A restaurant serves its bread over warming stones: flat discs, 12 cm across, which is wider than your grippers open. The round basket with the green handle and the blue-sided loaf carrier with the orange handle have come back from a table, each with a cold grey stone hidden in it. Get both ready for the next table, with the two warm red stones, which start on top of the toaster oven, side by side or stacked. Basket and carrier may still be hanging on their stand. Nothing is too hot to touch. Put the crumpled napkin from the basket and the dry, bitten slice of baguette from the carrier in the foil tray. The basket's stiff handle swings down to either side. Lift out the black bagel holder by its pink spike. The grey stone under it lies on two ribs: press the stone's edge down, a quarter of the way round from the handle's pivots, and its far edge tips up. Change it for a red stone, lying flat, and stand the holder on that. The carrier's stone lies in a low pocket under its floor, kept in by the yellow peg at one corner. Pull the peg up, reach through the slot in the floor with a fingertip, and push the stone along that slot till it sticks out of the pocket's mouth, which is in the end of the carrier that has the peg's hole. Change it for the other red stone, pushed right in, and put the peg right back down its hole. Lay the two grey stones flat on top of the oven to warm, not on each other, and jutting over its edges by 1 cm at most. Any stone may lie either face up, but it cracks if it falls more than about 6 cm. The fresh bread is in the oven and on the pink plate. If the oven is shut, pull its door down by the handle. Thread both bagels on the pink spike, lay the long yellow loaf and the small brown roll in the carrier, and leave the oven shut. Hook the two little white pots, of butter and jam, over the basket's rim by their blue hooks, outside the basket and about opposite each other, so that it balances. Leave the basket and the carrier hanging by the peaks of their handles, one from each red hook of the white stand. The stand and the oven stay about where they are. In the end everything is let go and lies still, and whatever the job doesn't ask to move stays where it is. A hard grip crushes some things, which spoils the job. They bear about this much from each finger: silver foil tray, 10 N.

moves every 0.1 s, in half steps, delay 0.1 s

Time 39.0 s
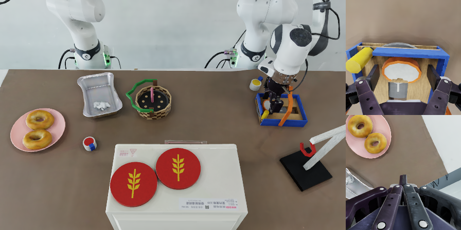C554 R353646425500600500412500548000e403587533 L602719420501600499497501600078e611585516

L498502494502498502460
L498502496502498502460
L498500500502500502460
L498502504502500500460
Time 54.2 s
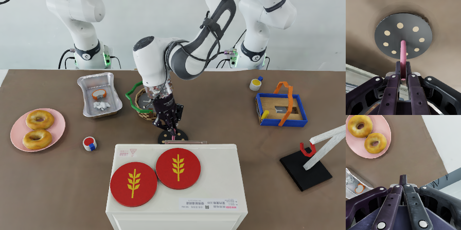C554 R353646425500600500412500548000e403587533 L506709380529591470572500570011e571605474

L504496504
L504496502
L504498502
L504498502
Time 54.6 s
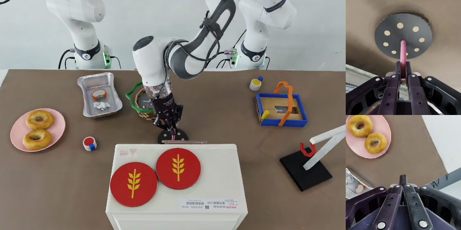C554 R353646425500600500412500548000e403587533 L506709380529591470572500570011e571605474

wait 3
L502502502
L502500502500502500530
L502500502500502500530
L502500502500500500530
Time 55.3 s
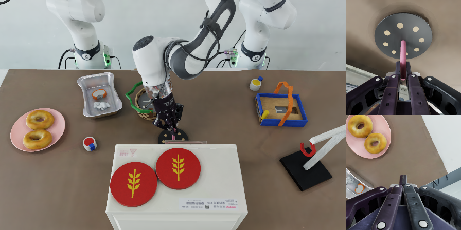C554 R353646425500600500412500548000e403587533 L507709380530591470572500570021e571605474

L502502502500500500520
L502502502500500500507
hold
hold
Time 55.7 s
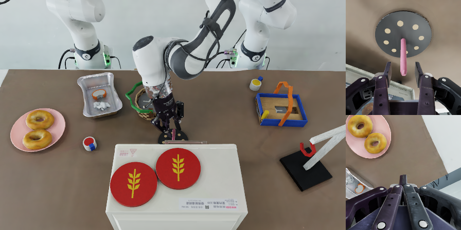C554 R353646425500600500412500548000e403587533 L507709380530591470572500570041e571604475

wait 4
R522516500500490500500 L502476502
R546530501500480500500 L500448502
R592560502500458500500 L500414506504494504487
R632586504498440500500 L500386512508490508487
R666598509496428500500 L495408530522472522487
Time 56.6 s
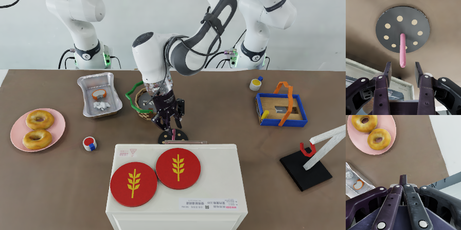C554 R359650423500600502407499537000e402588533 L507703380530590470571500570035e572603476

R686598519494424498500 L493444546533456535500
R694580527492420498500 L491484556543442545500
R696564529492420496500 L489506558547432549500
R696542529492420496500 L487514560547422549500
